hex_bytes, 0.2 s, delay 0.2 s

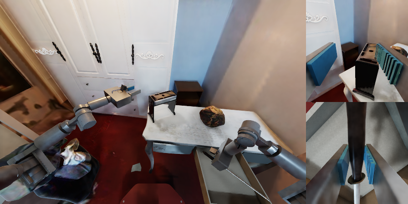R 375 640 233, 8 99 13, 70 -15 70, 20. L -109 330 525, 70 10 71, 71 0 -70, 55. Base. Camera 648, 0 63 77, 100 0 0

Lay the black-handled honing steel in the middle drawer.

7EE7F887E8037F2806FFF800800800800800800405800800800
